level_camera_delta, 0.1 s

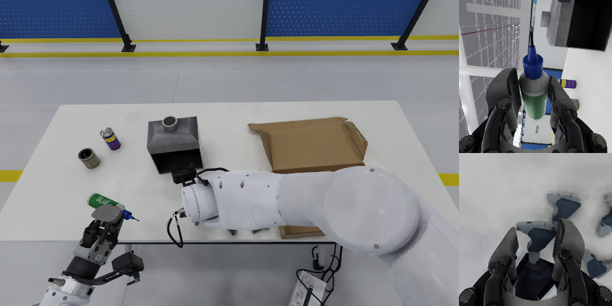R -119 719 300, -28 92 28, 91 16 37, 45. L -274 554 231, 31 -4 95, 12 99 0, 34. Camera 774, -2 81 58, 100 2 0

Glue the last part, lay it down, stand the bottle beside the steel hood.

R485518494503494492455 L499504499499500500466
